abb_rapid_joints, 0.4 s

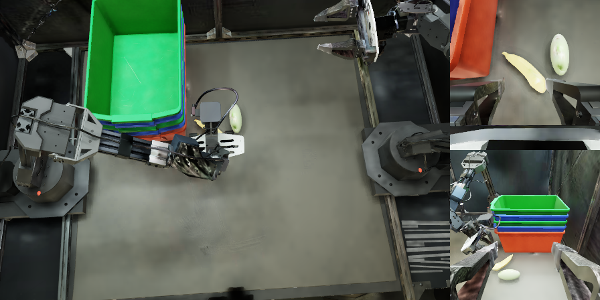R joints -80 -25 46 82 76 72, 213 -219 319, 1 98 -19, 100 -1 -1, 65. L joints -9 25 6 41 72 -115, 75 36 83, 61 1 -79, 1 -100 0, 53. Camera -285 9 1061, 31 -1 -95, -6 -100 -1
T_ROB_R: MoveAbsJ [-79.9,-25.4,45.6,82.2,76.2,72.5], vmax, fine, tool0;
T_ROB_R: g_MoveTo 65.2;
T_ROB_L: MoveAbsJ [-8.6,25.3,5.9,41.1,71.9,-114.7], vmax, fine, tool0;
T_ROB_L: g_MoveTo 53.4;

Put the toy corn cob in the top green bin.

T_ROB_L: MoveAbsJ [-4.8,32.2,-7.1,42.7,73.6,-110.0], vmax, fine, tool0;
T_ROB_L: g_MoveTo 53.5;
